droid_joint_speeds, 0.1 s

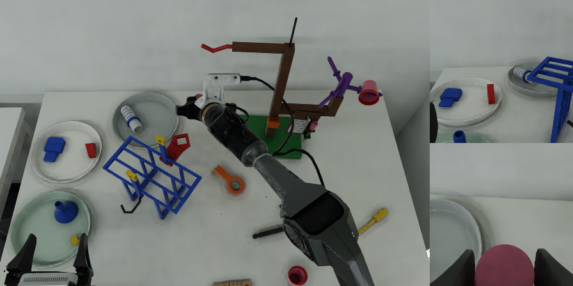R joints 35 137 -119 -21 26 44, 556 45 123, 72 29 -63, 19 -95 -23, 37. L joints -2 -1 0 5 9 -7, 185 298 199, 100 1 -8, 1 -100 -2, 89. Camera -12 5 912, 50 0 -87, 0 -100 0

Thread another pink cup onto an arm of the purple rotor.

[0.06, -0.25, 0.40, 0.61, -0.44, 0.07, 0.70, 0.00, 0.00, 0.00, 0.00, 0.00, 0.00, 0.00]
